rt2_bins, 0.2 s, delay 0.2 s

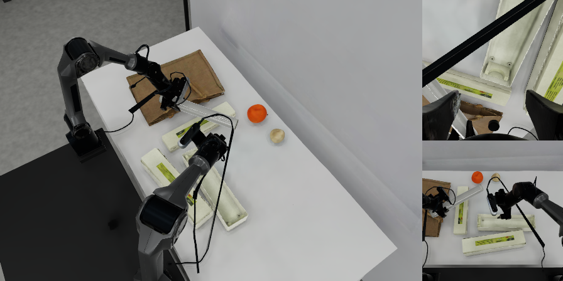R 333 -21 209, 10 40 -91, -95 -23 -21, 81. L 382 275 125, 35 -21 -91, 78 60 17, 43. Camera 85 -472 1157, 26 44 -86, 86 -52 0

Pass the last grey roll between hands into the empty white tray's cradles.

0 137 127 134 131 125 131 52 121 108 129 129 128 111 255
